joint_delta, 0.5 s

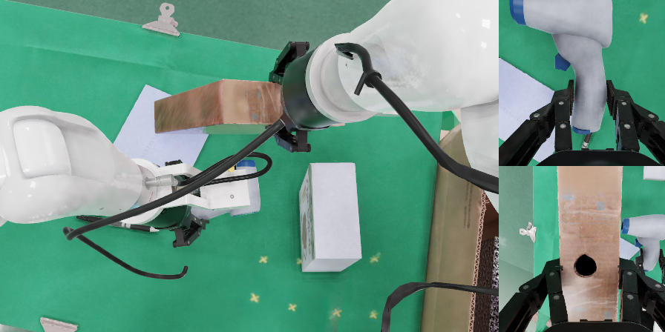R joints 121 -77 -86 53 -87 -76 -156, 556 -41 288, 26 27 -93, -92 -21 -32, 47. L joints -92 74 77 -78 116 76 -79, 441 46 110, 17 -18 -97, -94 -32 -11, 35. Camera 283 -66 895, 29 6 -95, 21 -98 0

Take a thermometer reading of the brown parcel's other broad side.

R500500500500500500500453 L496500507500495494498465
